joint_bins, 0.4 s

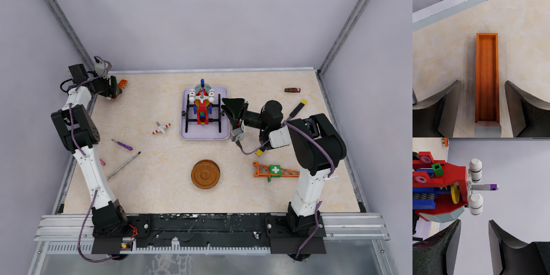R joints 14 112 45 69 -59 -89, 416 -68 166, 28 96 1, 0 -2 100, 38. L joints 21 150 127 -19 36 29, 628 452 32, 77 -33 -55, -40 -92 0, 59. Camera -114 -18 855, 49 2 -87, 0 -100 -2

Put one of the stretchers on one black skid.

128 128 128 128 128 128 111 128 128 127 128 128 128 173
